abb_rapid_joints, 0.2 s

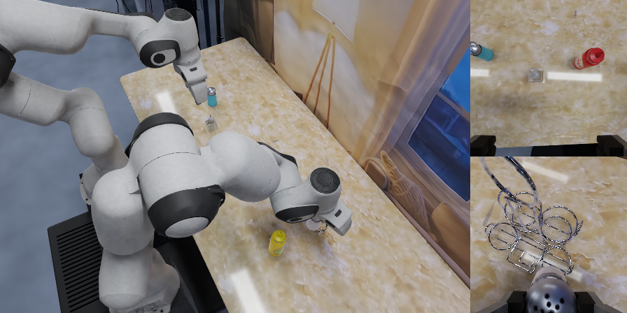R joints -22 13 15 -138 6 162 13, 533 -285 143, 20 6 -98, 31 -95 1, 37. L joints -1 -38 1 -157 0 121 46, 338 222 312, 2 -1 -100, -1 -100 1, 78. Camera 117 -565 1082, 25 52 -82, 90 -44 -1
T_ROB_R: MoveAbsJ [-22.3,13.1,15.1,-137.9,5.9,161.7,13.3], vmax, fine, tool0;
T_ROB_R: g_MoveTo 36.6;
T_ROB_L: MoveAbsJ [-0.7,-38.0,0.8,-157.5,-0.3,120.8,45.8], vmax, fine, tool0;
T_ROB_L: g_MoveTo 77.8;

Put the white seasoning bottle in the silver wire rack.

T_ROB_R: MoveAbsJ [-22.0,14.1,14.8,-136.2,5.2,160.9,13.8], vmax, fine, tool0;
T_ROB_R: g_MoveTo 26.5;
T_ROB_L: g_MoveTo 78.0;
